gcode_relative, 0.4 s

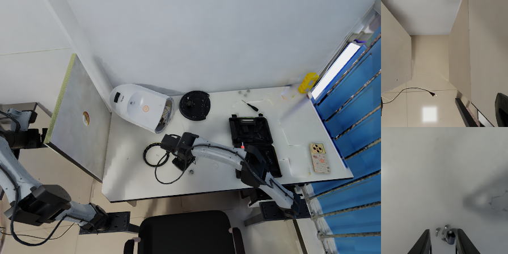R 223 38 59, 4 7 -100, 72 -70 -2, 23. L 273 568 300, 47 -1 -88, 0 -100 1, 98. Camera -102 15 956, 51 -2 -86, -6 -100 -1

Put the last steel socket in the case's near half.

T1 G91 G1 X-4.2 Y-7.6 Z-31.7 A-2.3 B0.9 C-6.5 S23.9
